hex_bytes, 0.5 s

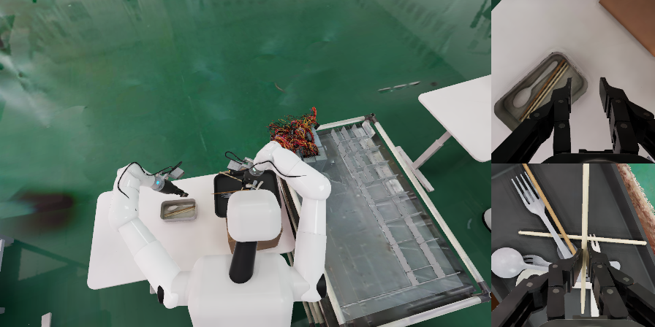R -29 1183 622, -26 94 21, 37 -11 92, 4. L -356 1308 616, 30 93 22, 80 -12 -59, 29. Camera 1581, -1 85 52, 100 2 0

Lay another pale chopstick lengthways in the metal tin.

8E47827EE8B38EFA9FFFF9E49B266A6F79055ADB23
